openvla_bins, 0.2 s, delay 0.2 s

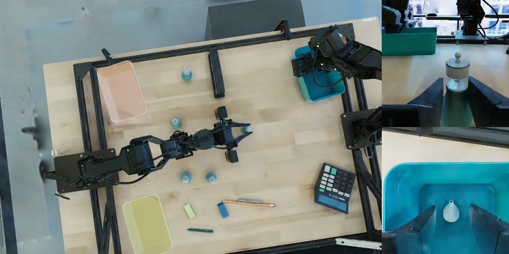R 412 -231 976, -10 -28 95, 96 -29 1, 33. L 189 9 952, 97 -23 12, 23 97 -4, 22. Camera 1009, 0 -6 -100

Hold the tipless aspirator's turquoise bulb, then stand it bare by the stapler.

128 130 120 148 123 128 108 128 128 128 128 128 128 19
